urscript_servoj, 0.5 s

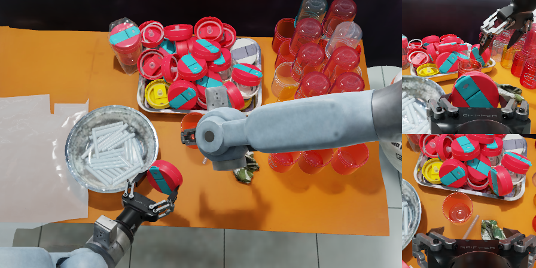R joints -144 -70 84 100 148 0 53, 487 -28 160, 37 4 -93, 12 -99 0, 104. L joints 12 -34 85 -111 -56 -26 -41, 389 87 130, 78 -46 -42, -48 -87 7, 82. Camera 115 2 1086, 37 0 -93, -1 -100 0
servoj([-2.5199, -1.2151, 1.4600, 1.7526, 2.5914, 0.0011, 0.9169]) # right
rq_move(0) # right
servoj([0.2143, -0.5888, 1.4853, -1.9328, -0.9700, -0.4586, -0.7166]) # left
rq_move(54) # left

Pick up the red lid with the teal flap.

servoj([-2.6093, -1.2760, 1.5375, 1.6470, 2.5846, -0.0402, 0.9618]) # right
servoj([0.2612, -0.5746, 1.4697, -1.8748, -0.8577, -0.5455, -0.6888]) # left
rq_move(81) # left
